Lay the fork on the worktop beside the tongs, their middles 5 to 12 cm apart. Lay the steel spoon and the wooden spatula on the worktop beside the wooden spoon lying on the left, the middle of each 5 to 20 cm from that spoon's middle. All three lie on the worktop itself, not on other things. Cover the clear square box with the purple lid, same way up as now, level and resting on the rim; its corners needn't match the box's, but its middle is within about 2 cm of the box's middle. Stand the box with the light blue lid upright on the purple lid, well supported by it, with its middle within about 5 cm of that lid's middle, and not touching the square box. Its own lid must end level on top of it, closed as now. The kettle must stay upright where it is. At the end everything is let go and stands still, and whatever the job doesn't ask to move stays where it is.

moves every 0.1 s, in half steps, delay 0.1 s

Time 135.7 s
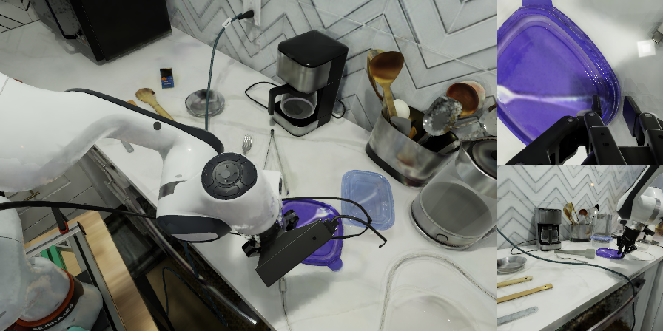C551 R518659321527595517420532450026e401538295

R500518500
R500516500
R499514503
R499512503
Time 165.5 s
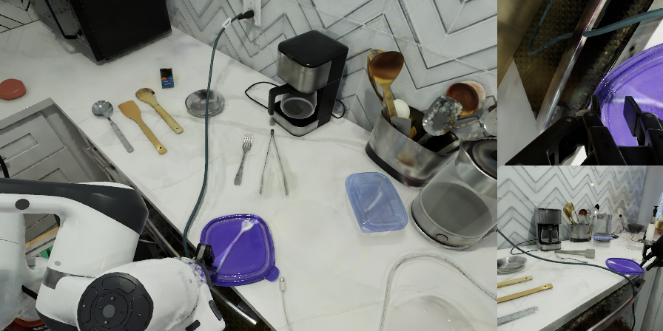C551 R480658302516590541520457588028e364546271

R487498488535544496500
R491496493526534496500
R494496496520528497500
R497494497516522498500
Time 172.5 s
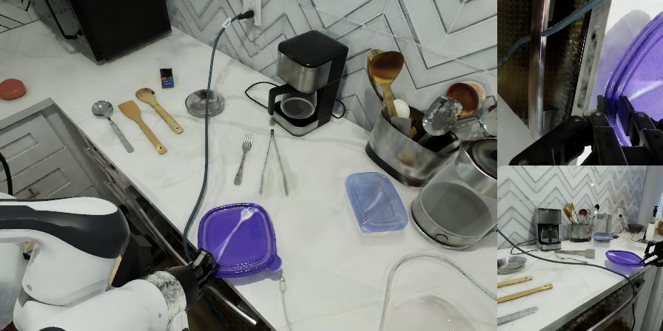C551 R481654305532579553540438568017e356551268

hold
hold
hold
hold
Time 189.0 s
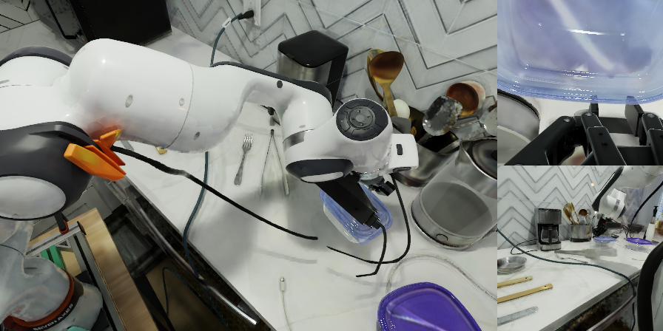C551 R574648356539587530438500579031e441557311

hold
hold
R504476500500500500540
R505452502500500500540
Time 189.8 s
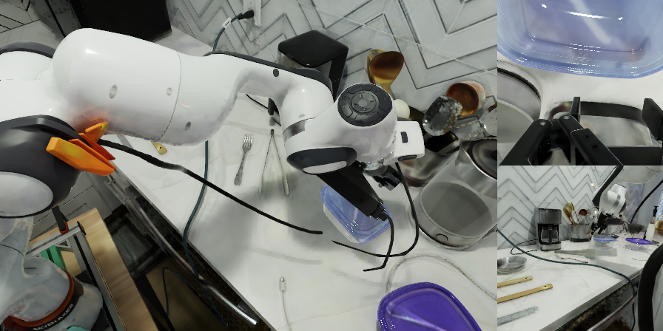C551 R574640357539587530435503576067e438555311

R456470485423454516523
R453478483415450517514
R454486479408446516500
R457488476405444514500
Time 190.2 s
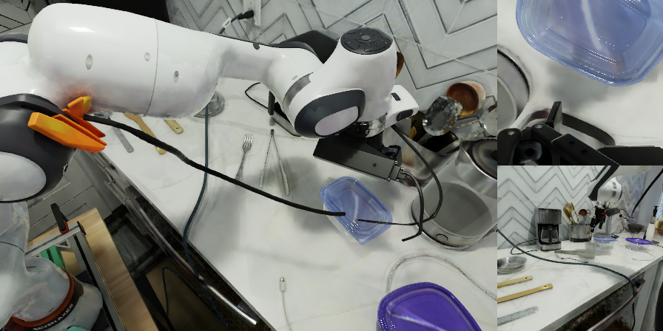C551 R567635356530595510420519557095e436553313

R464496477405442514500
R471502479405442514500
R477512483404442513500
R480516486402442511500
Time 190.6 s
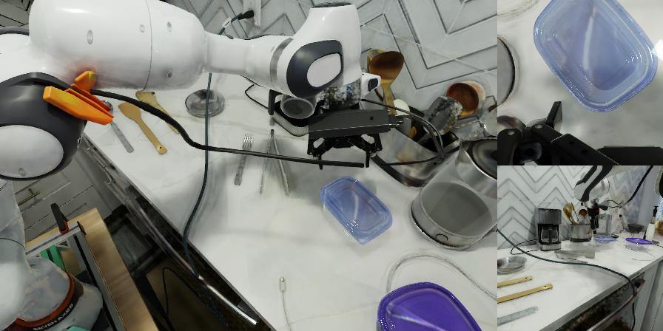C551 R556635355526592471405530510095e434554321

R484522491402442511500
R485526495404442511500
R492528495409444509500
R497524493415448506500
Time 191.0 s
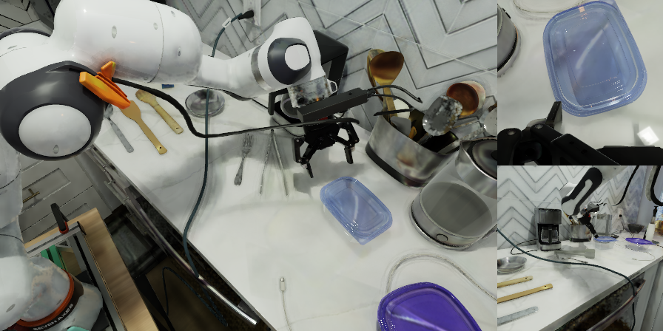C551 R551639356533576444406520472095e433558329

R504534492437464502500
R508544493457480499500
R518542491473492497500
R527536492483498496500
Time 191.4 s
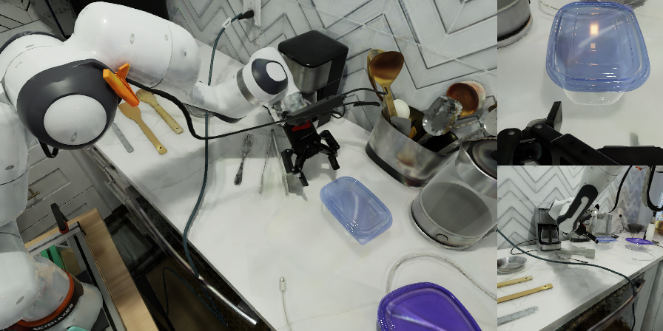C551 R548649357545557431416501446095e433561336

R530522495489500493500
R534514500492500490500
R534500504494498489500
R533492507496498489500e515518507
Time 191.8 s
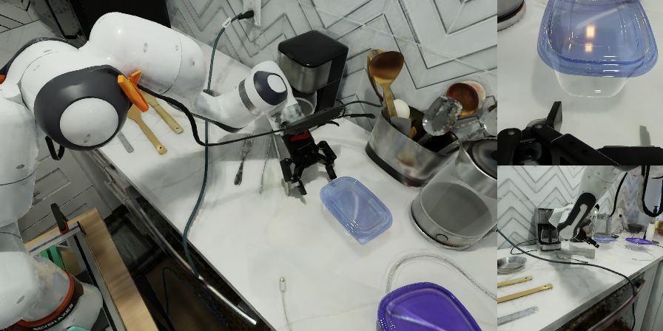C551 R548655356544555429416496446095e435564338

R533486507496498489500
R530486506498500488500
R527486505498502488500
R527488503498502488500
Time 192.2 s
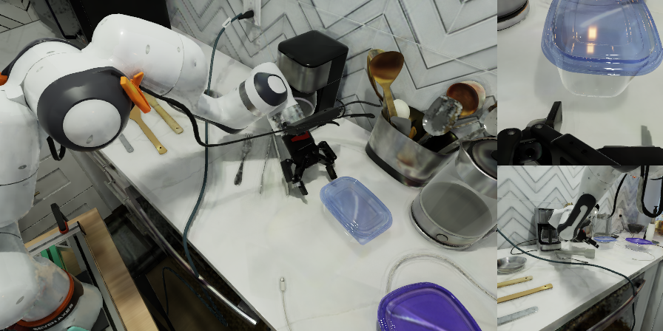C551 R549656356545554429417496445095e435565338

R522490502498502490500
R513496501499502492500
R506498500
hold
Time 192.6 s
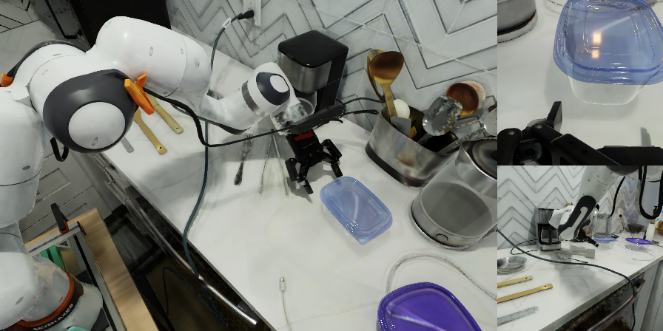C551 R552654356547552429417500444095e436566338

R497498499
R496496500
R496496500
R497498499
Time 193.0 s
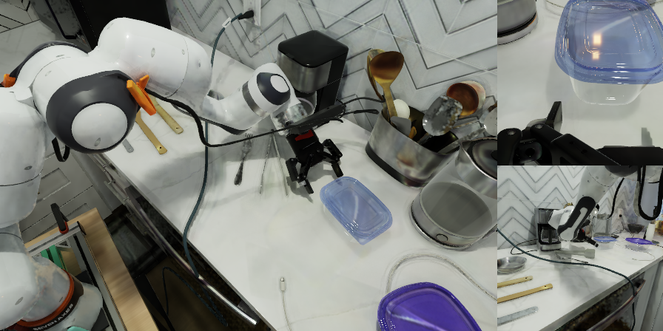C551 R553654357547552429416501445095e437567339

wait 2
R507508480
R516518464498502501500
R525528452
R530536448
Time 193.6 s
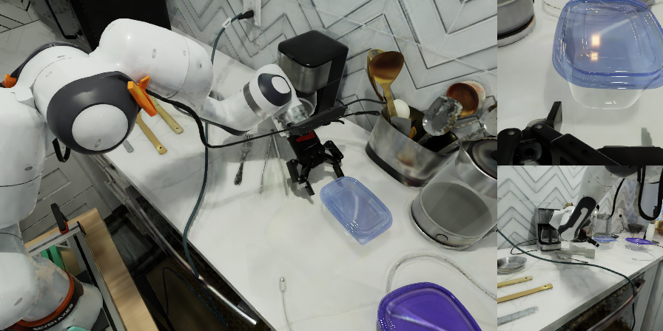C551 R553655354546551428416500446095e437567338

R529536457
R527532469
R520526480504496500500
R517520487504494500500
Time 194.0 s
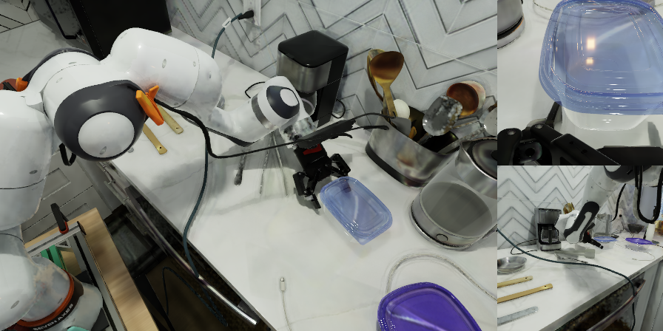C551 R557659347545550426415499448095e440569337

R513514495504494499500
R510512498504494499500
R506510500504496500500
R504510500
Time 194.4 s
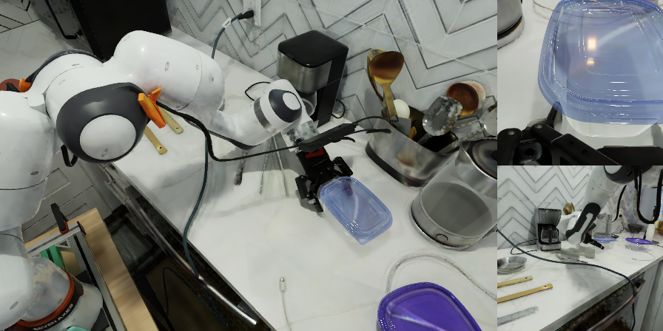C551 R558660346545550426415499447095e441569337

R504510500
R504510500
R502510499
R499506498
R497504499
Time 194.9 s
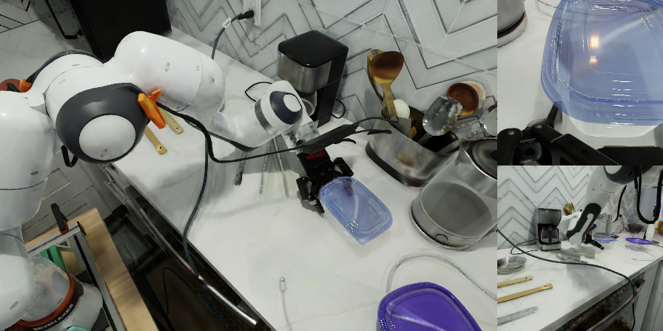C551 R559661346546551427416500446095e441569337

R496500501
R496498501
R496496501
R496496501
R496496501
R496496501
R496496500
R496498500
R497498499
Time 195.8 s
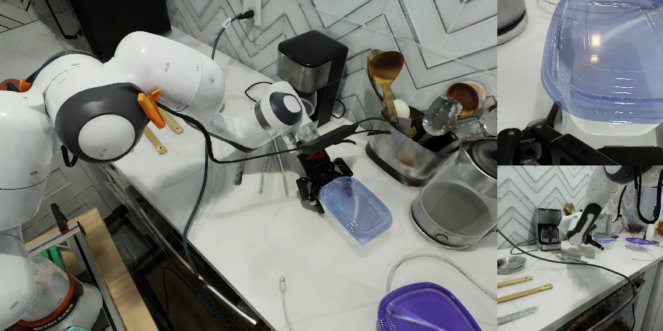C551 R559661346546552428416500446095e441569337

hold
hold
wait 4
R498500501498500501460
R500500500498500501460
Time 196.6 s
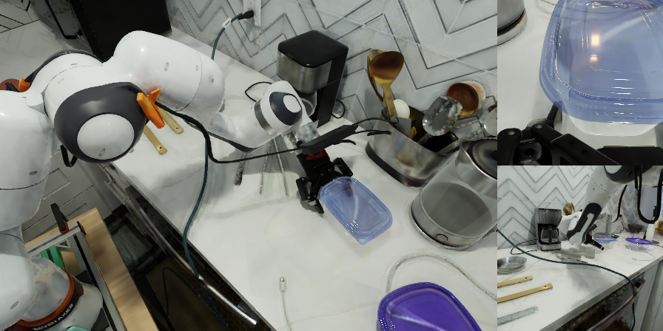C551 R559661346546552428416500446095e441569337

R499500498498500501460
R499500498498500501460
R499500498500500500460
R499500498500500500460
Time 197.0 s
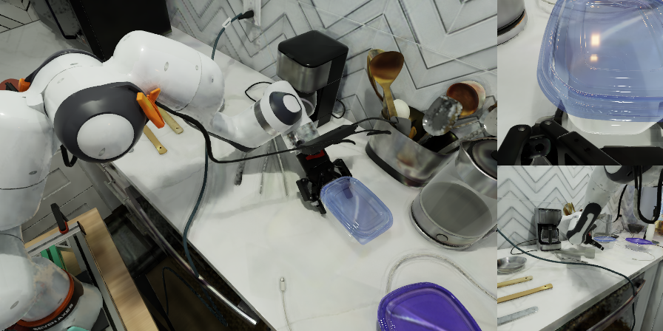C551 R559661346546552428416500446086e440569337

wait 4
R500488500
R500478500
R500466500
R500458500
R499466498
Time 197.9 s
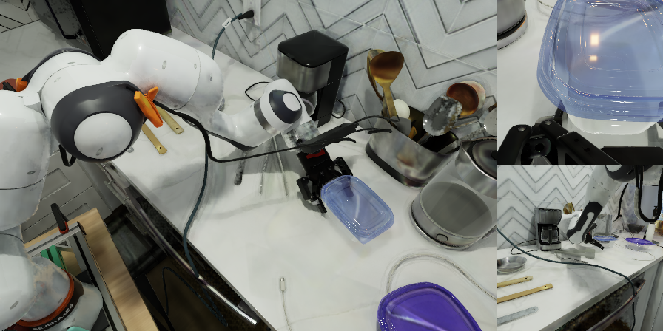C551 R559659346546552428416501446086e440568336

R497478499
R497490499
R497496499
hold
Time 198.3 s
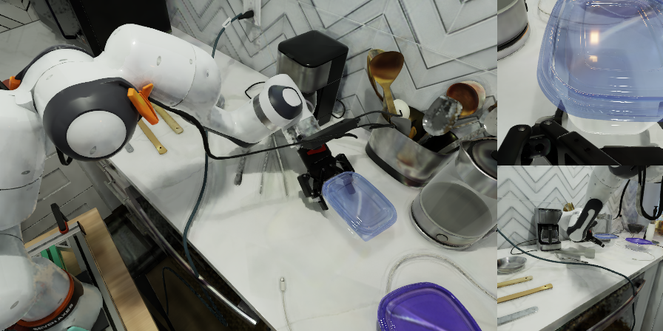C551 R559656346547552428416501446086e439566335

hold
R499496503
R501496504
R501498504
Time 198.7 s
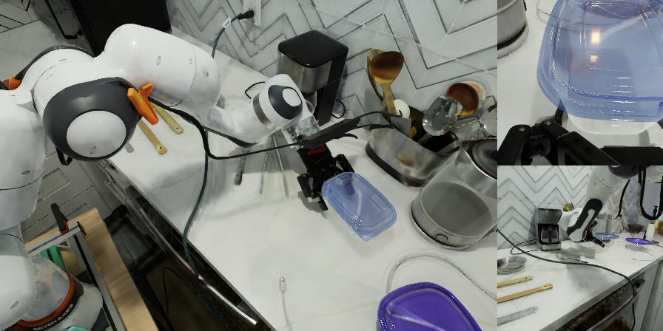C551 R558656346546552428416500446086e439566335

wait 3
R501488491499498498490
R500476483
R497454463500496500490
R494436445498494501490
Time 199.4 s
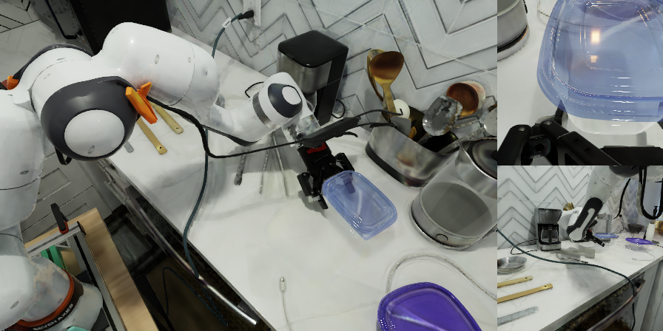C551 R558654345546552428416500446086e438565335

R494422417500490500490
R499414400500488500490
R510426385502484499490
R520442377502484499490
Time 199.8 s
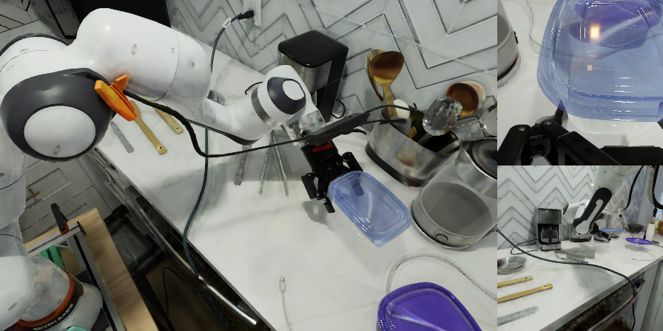C551 R559642335546551428416499445086e434558329

R531470373502484499490
R542490373502484499490
R550504377502482499490
R555510379502482499490
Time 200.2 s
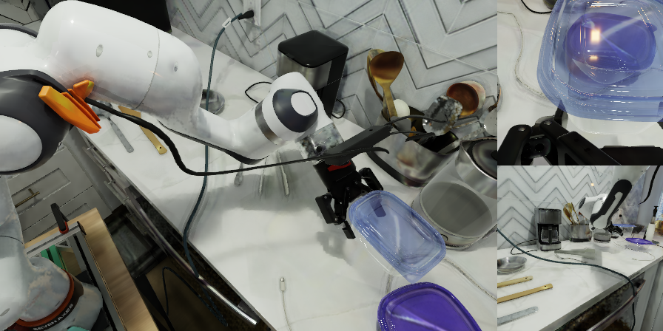C551 R563635315549552430418499442086e431552320

R555512385502484499490
R555510390502484499490
R551508402499486498490
R550510411499486498490
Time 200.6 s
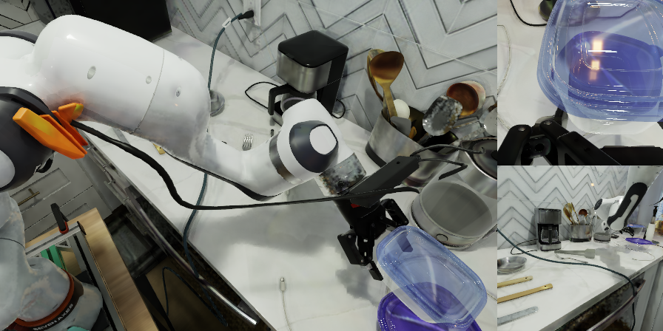C551 R571636296552552432421499439086e433552314

R545516427500486500490
R543524439500486500490
R541532455500488500490
R539538466499490498490
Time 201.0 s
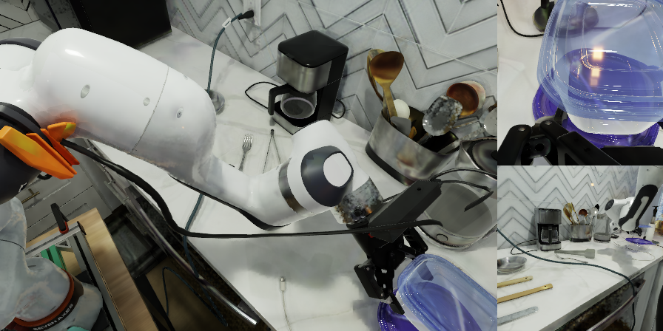C551 R575636284554552434423499437086e434552310

R535540480499490498490
R532540488499492498490
R529536493499492496490
R528534496500494496490
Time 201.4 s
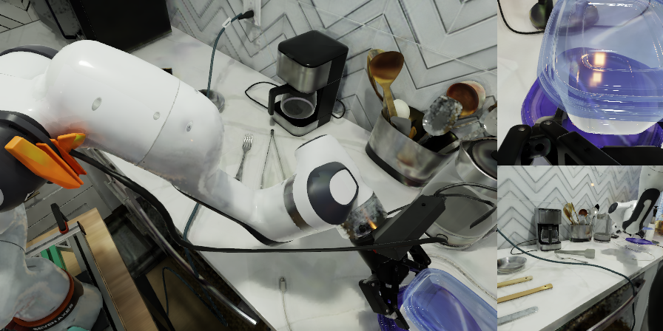C551 R576640280554553434424498435086e437553310

R527530498502494495490
R525528499502494495490
R523524500502494495490
R523522498502494495490
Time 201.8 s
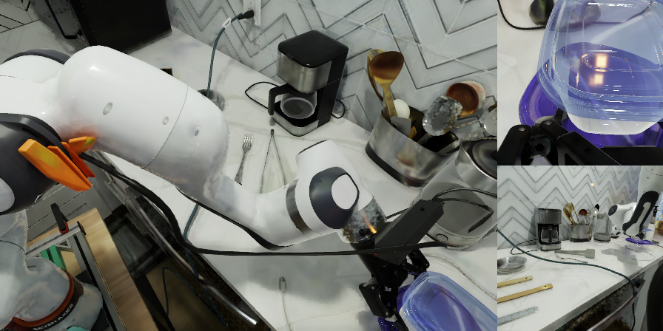C551 R577643280554553434424497435086e438555310

R523520498502494493490
R521516499502494493490
R521516499502494495490
R520514501502496495490
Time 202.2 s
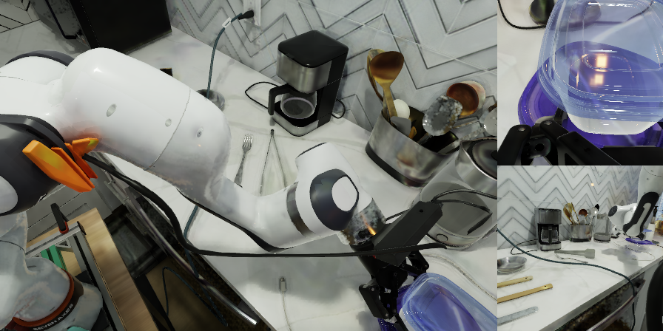C551 R577643279555552434424497435086e439555310

R520514501502496495490
R519514499502496495490
R515510499
R508506499
